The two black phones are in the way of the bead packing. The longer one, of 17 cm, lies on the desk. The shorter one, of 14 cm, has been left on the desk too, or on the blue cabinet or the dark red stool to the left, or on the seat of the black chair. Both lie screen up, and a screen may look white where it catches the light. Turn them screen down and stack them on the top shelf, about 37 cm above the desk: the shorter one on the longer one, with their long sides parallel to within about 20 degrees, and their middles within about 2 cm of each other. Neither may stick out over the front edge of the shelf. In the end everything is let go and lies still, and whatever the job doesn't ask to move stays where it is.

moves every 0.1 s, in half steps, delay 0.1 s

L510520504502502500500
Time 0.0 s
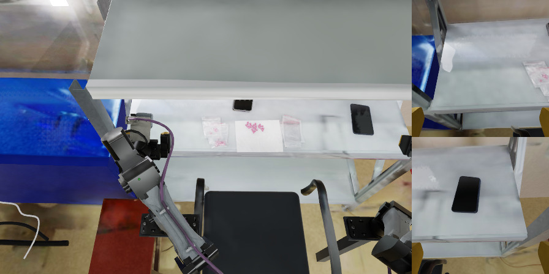C560 R654697361501557582600503497093 L452691364501550586600504496093

L520540511502506500500
L531560517504508498500
L535560526508508498500
L533554532512506499500
L530546541512502499500
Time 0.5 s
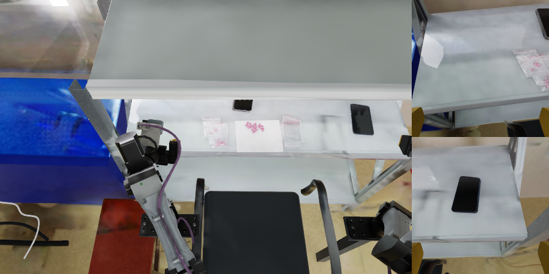C560 R654697361501557582600503497093 L459704365510553584599502487093

L530538549514500499500
L533532556514500499500
L533526564514496497500
L535518570514492497500
L536518576514492497500
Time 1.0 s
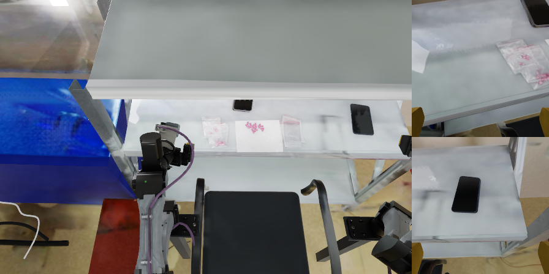C560 R654697361501557582600503497093 L469717372519554582597501477093

L521506561514488497500
L523502561516486497500
L535498564518486495500
L551508568516490495500
L535506556512488495500
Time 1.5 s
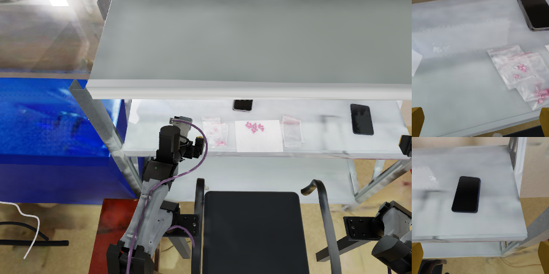C560 R654697361501557582600503497093 L478725382519555582597501476093

L535498556516486493500
L543490556518486493500
L561496563518488493500
L546496550516488493500
L546484552518486491500
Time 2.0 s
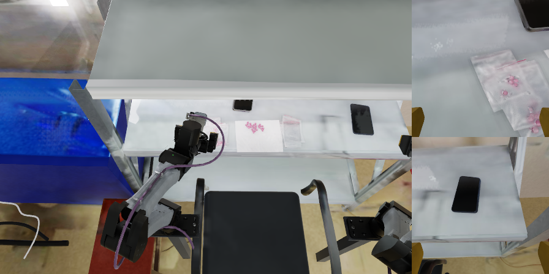C560 R654697361501557582600503497093 L489733391517557580597503477093

L553472557521486489500
L571478563519486489500
L555466555519488489500
L557454559521488487500
L561452563521488487500
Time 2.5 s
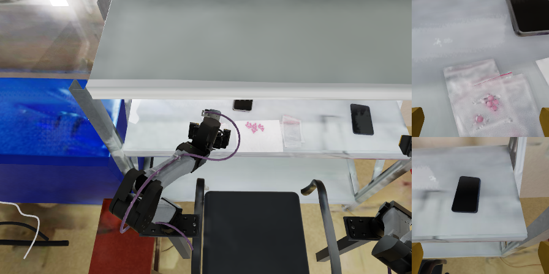C560 R654697361501557582600503497093 L499737397514556581598504480093

L577460570519488487500
L559468555515490489500
L555466555515490489500
L559464559512490491500
L571464567510492490500
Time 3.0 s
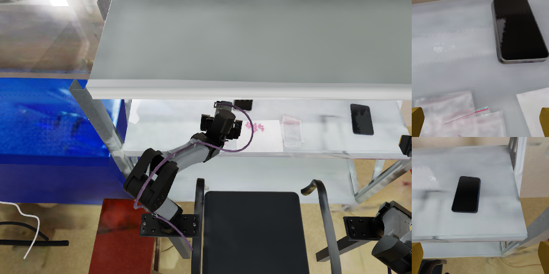C560 R654697361501557582600503497093 L511736408513553584598503483093

L560470553510494492500
L546474544508494492500
L536478538506494494500
L538478540504494494500
L534482534504494496500
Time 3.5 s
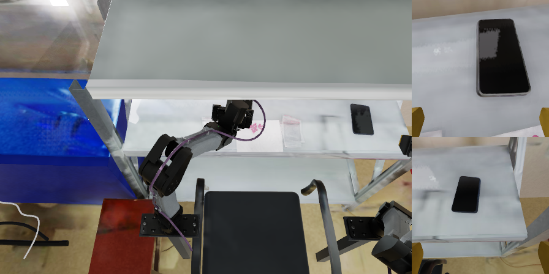C560 R654697361501557582600503497093 L520733416514551585599501483093

L527490525
L519496517
L515498515
L515496515
L517494517498496500500
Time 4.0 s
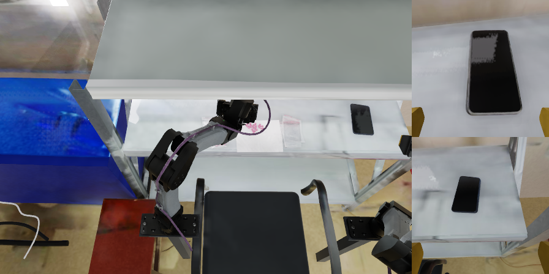C560 R654697361501557582600503497093 L524732420513550586599501484093

L517494517
L517494515
L512498509
L510502504
L508502502
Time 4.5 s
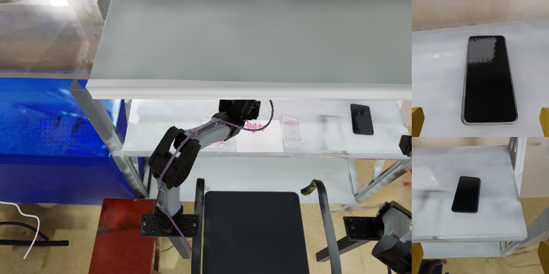C560 R654697361501557582600503497093 L526731423513550585599501484093

L508500504
L508498504
L508498504
L506498502
hold
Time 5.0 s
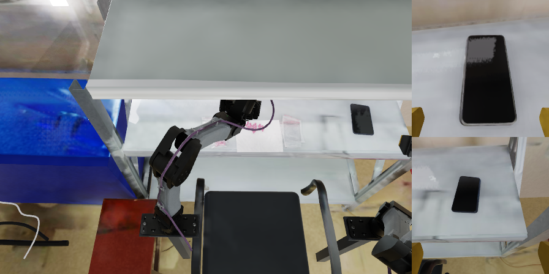C560 R654697361501557582600503497093 L527731423513551585599500485093

hold
hold
hold
hold
hold
